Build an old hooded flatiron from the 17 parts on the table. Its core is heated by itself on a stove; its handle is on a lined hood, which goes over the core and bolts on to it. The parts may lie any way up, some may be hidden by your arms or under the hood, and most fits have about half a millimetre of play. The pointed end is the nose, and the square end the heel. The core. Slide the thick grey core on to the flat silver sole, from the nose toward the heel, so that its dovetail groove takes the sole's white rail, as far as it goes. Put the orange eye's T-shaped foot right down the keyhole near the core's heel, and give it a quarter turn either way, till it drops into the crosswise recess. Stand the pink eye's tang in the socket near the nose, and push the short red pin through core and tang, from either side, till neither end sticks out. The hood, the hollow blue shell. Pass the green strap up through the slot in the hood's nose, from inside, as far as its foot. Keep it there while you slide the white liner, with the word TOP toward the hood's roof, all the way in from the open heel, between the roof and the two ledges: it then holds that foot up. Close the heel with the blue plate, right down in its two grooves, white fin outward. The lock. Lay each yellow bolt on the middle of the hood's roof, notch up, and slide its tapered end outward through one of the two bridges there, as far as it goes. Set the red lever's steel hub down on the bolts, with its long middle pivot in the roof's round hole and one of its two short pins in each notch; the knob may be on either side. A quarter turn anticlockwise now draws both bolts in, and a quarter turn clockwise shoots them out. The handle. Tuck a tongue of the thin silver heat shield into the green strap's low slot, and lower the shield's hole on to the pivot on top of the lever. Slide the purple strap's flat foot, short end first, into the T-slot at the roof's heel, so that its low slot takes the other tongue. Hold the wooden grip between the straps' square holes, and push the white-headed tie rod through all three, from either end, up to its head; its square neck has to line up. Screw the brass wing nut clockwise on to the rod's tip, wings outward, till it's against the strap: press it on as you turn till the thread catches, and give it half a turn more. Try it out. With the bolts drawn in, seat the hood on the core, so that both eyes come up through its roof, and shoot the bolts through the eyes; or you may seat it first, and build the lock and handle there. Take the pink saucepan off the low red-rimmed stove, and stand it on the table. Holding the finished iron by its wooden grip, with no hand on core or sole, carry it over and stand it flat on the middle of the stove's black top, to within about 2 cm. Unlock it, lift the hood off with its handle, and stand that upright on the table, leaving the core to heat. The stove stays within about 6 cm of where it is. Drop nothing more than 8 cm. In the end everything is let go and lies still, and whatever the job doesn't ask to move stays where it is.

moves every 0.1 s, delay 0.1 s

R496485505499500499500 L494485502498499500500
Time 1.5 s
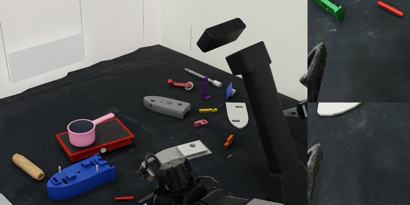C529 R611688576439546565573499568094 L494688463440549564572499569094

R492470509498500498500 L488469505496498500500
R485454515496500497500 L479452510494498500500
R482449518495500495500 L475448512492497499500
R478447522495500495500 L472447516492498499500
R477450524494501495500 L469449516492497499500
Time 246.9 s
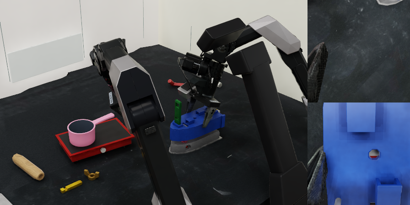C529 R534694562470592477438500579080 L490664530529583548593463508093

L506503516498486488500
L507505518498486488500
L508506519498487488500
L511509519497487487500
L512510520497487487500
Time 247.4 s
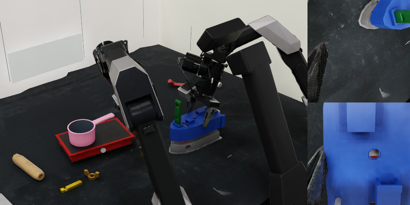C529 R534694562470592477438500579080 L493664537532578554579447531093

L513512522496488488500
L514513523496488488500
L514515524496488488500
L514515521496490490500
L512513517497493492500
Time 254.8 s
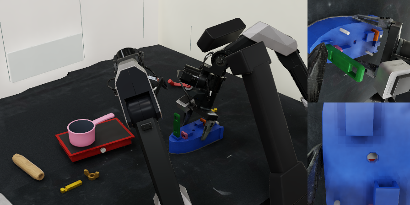C529 R532704560469592477438498578090 L505674556538570560537429560093

R502501500
hold
hold
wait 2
R504486504 L492504492497496499460
R509473508 L483507484494492498460
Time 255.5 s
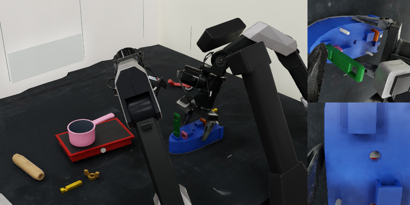C529 R533704560470593477437500578090 L505674556538571560537429560086

R505472508 L484507484494493498460
R506472516500505505500 L483504483495493498474
R511474523499507505500 L480507479493490497486
R514474525498507505500 L478509477492490497500
R514481528498508507460 L480508478493490497500
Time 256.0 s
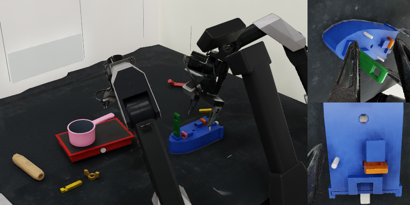C529 R538693566466591478442499581090 L496679548532576557524436573035

R515489532498510508460 L479509478493489497500
R516493535498512508460 L479509477493490497500
R517495535498511508477 L479509477493490497500
R517498535498511508489 L479509478492490496500
R518501535498512507500 L479509478492490496500
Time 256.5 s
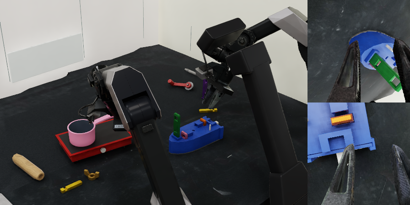C529 R546690583450584480458497591034 L484685537526582551505447584034

R518502534498511507500 L478510479492489497500
R517502534498511507500 L478510480492489497500
R517503534498511507500 L479511479492490497500
R516508533498511507500 L479511480493490497500
R516513533497511506500 L479512480492489496500
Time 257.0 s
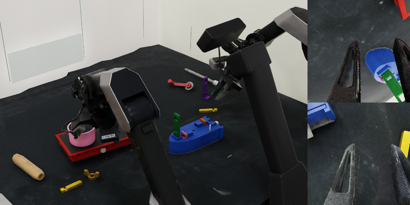C529 R554691600436576487476496597034 L473689527521588544486458590034

R516517532496511505500 L479512480492489496500
R511514519497507502500 L486508488495494498500
R500521510498504501500 L485509486495493497500
R489528508499503503500 L479511480493490496500
R489530506498503502500 L478512480492490497500
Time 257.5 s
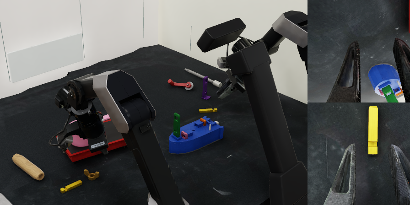C529 R557697610430572494488497599034 L465693520519591537472468591034

R495521500 L479513481492490496500
R498508498 L477513478491488496500
R498501498 L479513480492489497500
R498500498 L479513481492490496500
R499500498 L478513480492490496500
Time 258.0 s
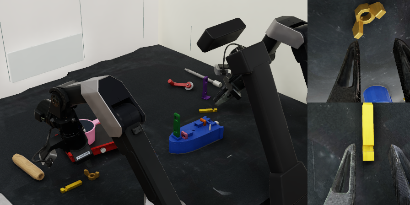C529 R555704611430571494490499600034 L455698510518594528454483587034

R499499498 L478513481492490497500
L488510488495494498500
L490507490496495498500
L490506490496495498500
L489506490496495499500
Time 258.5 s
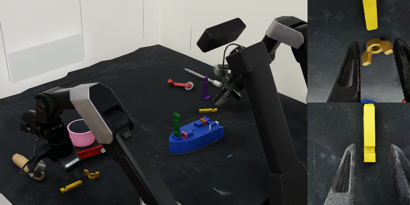C529 R555704611430571494490499599034 L447702504519596521443493582034

L491507491496496499500
L493505492497497499500
L494504494498497499500
L494504494498497499500
L494503494497497499500
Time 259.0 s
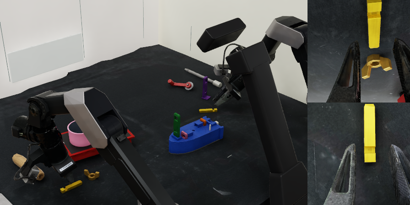C529 R555704611430571494490499599034 L443704500519596518438498578034

L494503494497497499500
L496503496
L498502497
L499501498
hold
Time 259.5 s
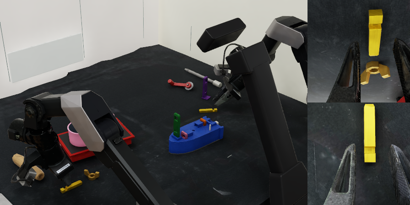C529 R555704611430571494490499599034 L442705499520597516436500577034

hold
R495507499 L504505503
R490513499500499500500 L507509507
R490516498 L510510509501502499500
R494514499 L507504506
R494510499 L504503504
R494509500 L503504503
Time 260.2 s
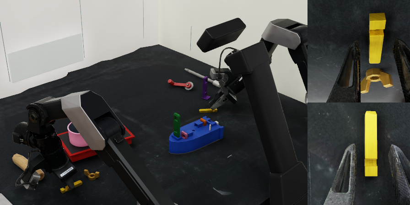C529 R551708611429570493489498599034 L443710501520597516436501577034

R494509500 L504505503
R494508500 L504505502
R495507500 L503503503
R495507500 L503503502
R495507500 L503504502
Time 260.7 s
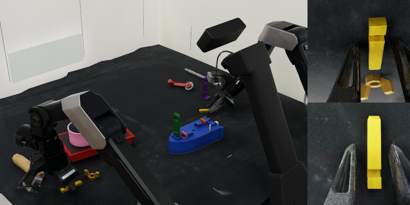C529 R549711610430571493489499599034 L444712502520597517436500577034

R496505500501500500466 L503504502500500500466
R498504501500500500466 L503503501499500500466
R500503500499500499481 L504503499499500499480
R500503500500500499489 L504503499499501498489
R501504500499500499489 L504503499499501498489
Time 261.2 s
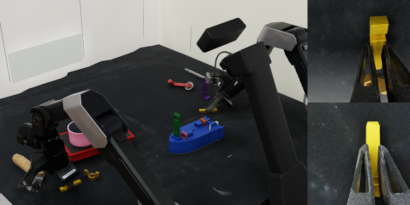C529 R548711610429570494489498599011 L444712502518597517436498577012

R500504500499500499489 L503503499499500499489
R500504500 L502503500
R501504500 L502502499
R501503500 L502502499
R501502500 L502502500
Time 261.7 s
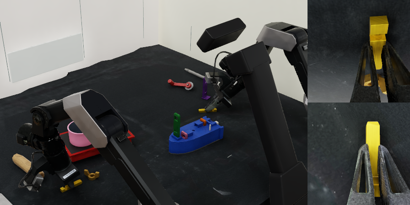C529 R547711610429570493489498599011 L444712502519597517436499577012

R501502500 L502502500
R501502500 L502502500
R501502500 L502503500
R501502500 L502503500
R501486497 L504488500
R501470493 L507473501499501498490
R496456477501494501490 L515459507501504500490
R489447466503488504490 L523454514502506503490
R488455462503487505490 L529461515502507503490
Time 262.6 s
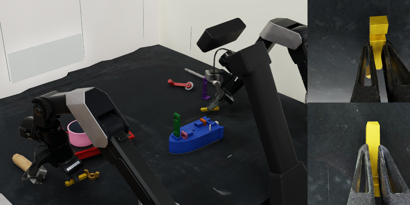C529 R547703602433573486482502598011 L452703503524596513439505579011

R490467464503489505490 L528470515503507503490
R492476465502490503490 L527477513503506503490
R495482477501493503490 L518484508502504502490
R494482477501493503490 L519488508502504502490
R493482471501491503490 L526492510501505502490
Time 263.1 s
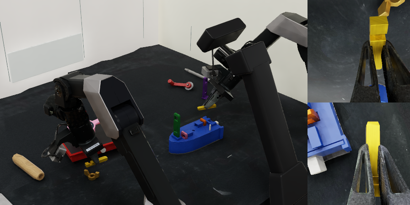C529 R544695587435573478468501595011 L463695508523597511446503584011

R491480463501489504490 L534492514502507501490
R493483478501493504490 L520492508503504501490
R494485476500493504490 L519492508503504501490
R493488471501492503490 L525494510502505502490
R492488462500489503490 L533494513502507501490
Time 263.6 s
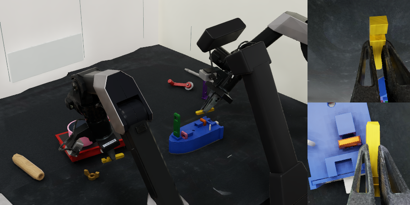C529 R540692573439572468454500589011 L477695513524597509455502589011

R495489476500493503490 L520493508502504501490
R496502481500495502490 L521494509502504501490
R495514480500494502490 L527495512502505501490
R496521474499493502490 L534494514503507500490
R498514484500496501490 L531498513502506501490
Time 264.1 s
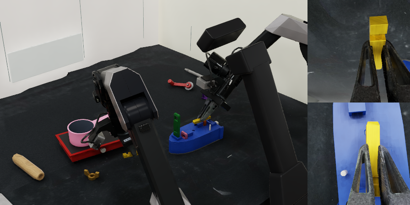C529 R537696561441571462444499583011 L491694518524597507464502593011

R499503494 L532502513502506500490
R498495500 L531505513501507500490
R498493501 L528513511501506500490
R498493501 L526520511501506500490
R498493501 L523522508500505500490
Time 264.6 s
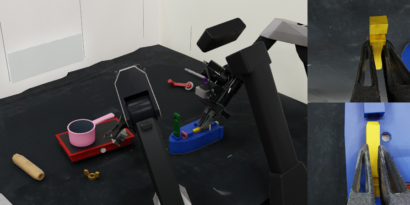C529 R538698559443572461443500582011 L505697523524597507473500596011

R498494501 L515514506500503500490
R499495500 L508513503
R500498500 L504514503
L503514502
L503512502
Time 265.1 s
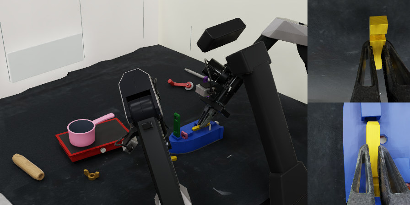C529 R537697559441571461443498582011 L511706525525597505477501597011

L501509502501501500490
L501507502
L501506502
L501506502
L500506502
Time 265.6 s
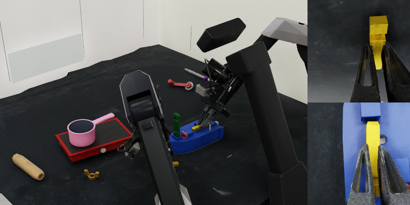C529 R537697559441571461443498582011 L512711525525597505478501597011

L500505502
L500502501
hold
hold
hold
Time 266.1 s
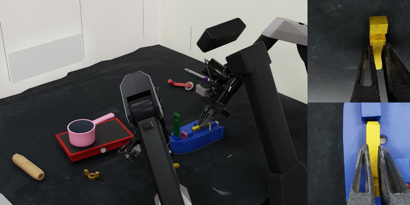C529 R537697559441571461443498582011 L513712525525597505478501598011

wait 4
R499503500499500501490 L499500501500500499515
R499507500498500501490 L499500501500500499515
R501509500 L497492502501499500512
R501510501 L494485502
R501508500 L493480501
R500505500 L494483502
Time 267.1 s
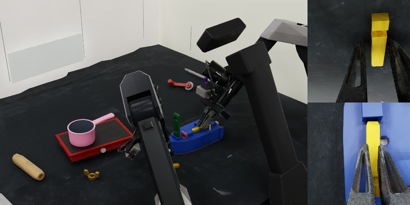C529 R537698559440569460443498582011 L512710525525597503479502598025

R501504500499500500514 L495484502
R500503500499500500506 L496485501
R501503501 L496485501
R500503502 L496485501
R500503502 L496485501
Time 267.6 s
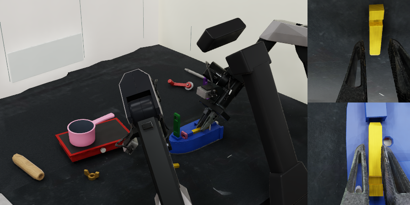C529 R537699559440568459443499582017 L511706525525597503478502598025

R500502501 L496485501
L496486501
L497489501
L498492501
L498493501
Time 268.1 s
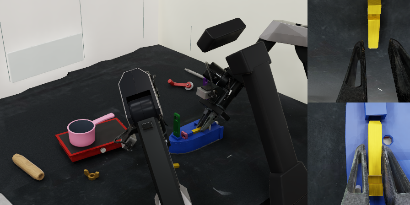C529 R537699559440569459443499582017 L510703525525597504478502598025

L498494501
L498494501
L499494501
L499495500
L499496500
hold
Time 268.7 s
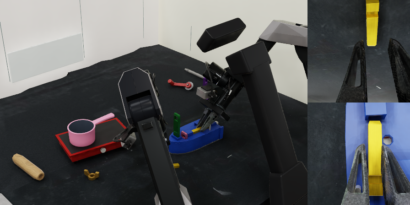C529 R537699559440569459443499582017 L510702525525597505478501597025

hold
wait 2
R500499500502499498500
R499497501503498497500
R498497500502499498483
R498498499500500500483
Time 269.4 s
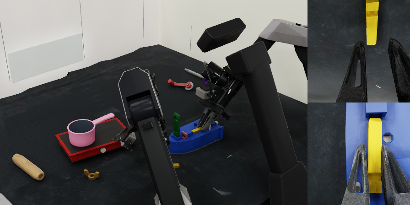C529 R537699559443571460442499581014 L509701525525597505478501597025

R499497497499499501489
R499497497499499501489
R499497497499499501489
R497497496499500501490
R495497496
R495498496
R495498496
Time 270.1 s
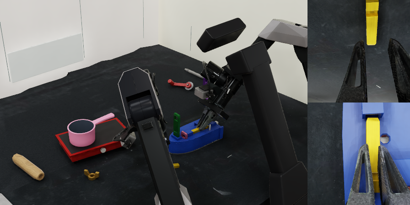C529 R537699559443572460442500582011 L509701525525597505478501597025

R494499495500498501490
R493499495
R494499496
R493499494500498501490
R493498494500497501490
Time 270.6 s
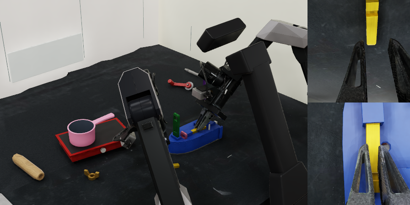C529 R534699558443572459441500581011 L509701525525597505478501597025

R493498494500497501490
R496498496
R498498497
R499498498
R499498497
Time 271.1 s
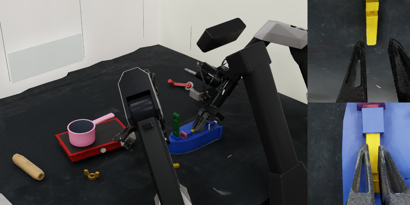C529 R533699557444572458440500580011 L509701525525597505478501597025

R499498498
R499498498
R499498498
R500499499
hold
hold
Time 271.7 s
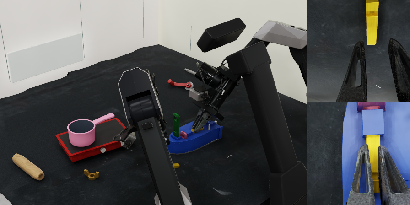C529 R533699557444572458440499580011 L509701525525597505478501597025

R500499500500500500514
hold
hold
R500500500500500500492
R500500500500500500491
R500500500500500500494
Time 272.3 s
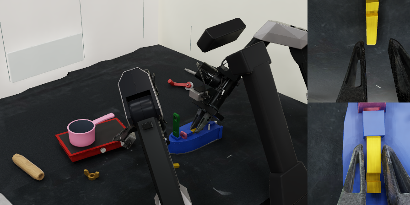C529 R533699557444572458439499580018 L509701525525597505478501597025

hold
hold
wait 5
R500495500
R500489500
R499486501
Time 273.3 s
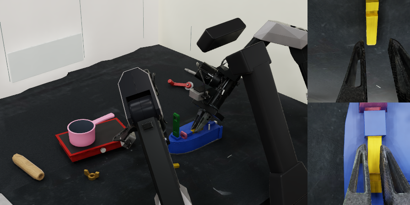C529 R533699556445572458439500579015 L509701525525597505478501597025

R499484501
R503490504503501498500
R506495506506500495500
R509498508508500491500
R511499510509500489500
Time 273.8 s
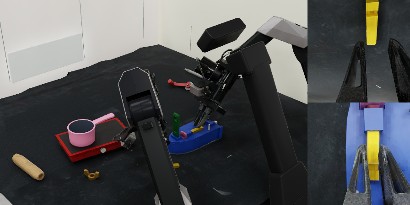C529 R536695558451579463439499579015 L509701525525597505478501597025

R512499510509500488500
R512499510510500488500
R511499510510500488500
R512500510509500488500
R506505506505500493485
